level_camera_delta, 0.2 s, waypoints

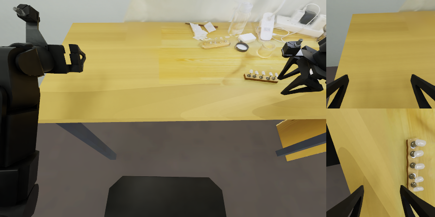R 362 329 280, -27 96 6, 22 0 98, 56. L -281 290 346, 1 58 82, 100 0 -2, 99. Base. Camera 386, 1 86 51, 100 -1 0

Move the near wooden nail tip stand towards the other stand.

R500499500501500500501 L499500501500500501500 B519503502
